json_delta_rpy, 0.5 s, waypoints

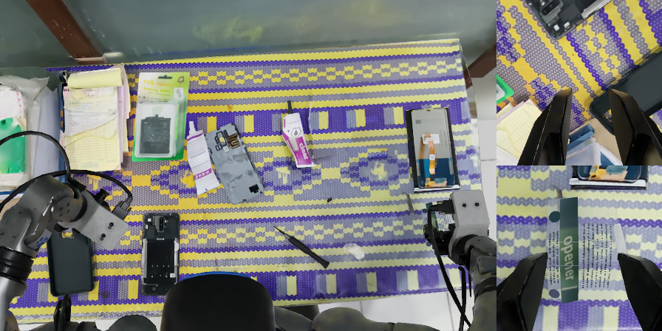R 163 -376 83, 41 2 -91, 2 -100 -1, 53. L 203 233 120, -8 -11 -99, -81 59 0, 28. Camera 109 -22 937, 21 -1 -98, -4 -100 0

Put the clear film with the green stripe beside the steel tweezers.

{"right": {"position": {"x": -23.5, "y": -51.7, "z": -21.7}, "rotation": {"roll": -0.6, "pitch": 0.6, "yaw": 1.0}, "grip": 0.59}, "left": {"position": {"x": 0.2, "y": 0.0, "z": 0.1}, "rotation": {"roll": -0.1, "pitch": 0.0, "yaw": -0.1}, "grip": 0.36}}
